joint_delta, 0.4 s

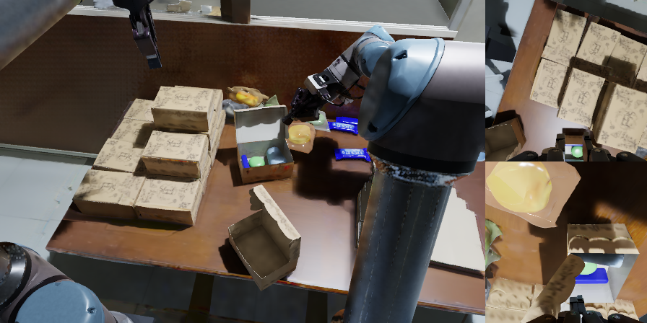R joints 88 -60 84 -94 -50 -119, 606 -21 148, -24 66 -71, -94 -34 0, 0. L joints 68 -99 86 -79 -92 49, 438 256 416, 2 -6 -100, 94 33 0, 20. Camera -117 -10 764, 66 11 -74, 15 -99 -1

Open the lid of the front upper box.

R501498493507499502499 L505497492510500504499
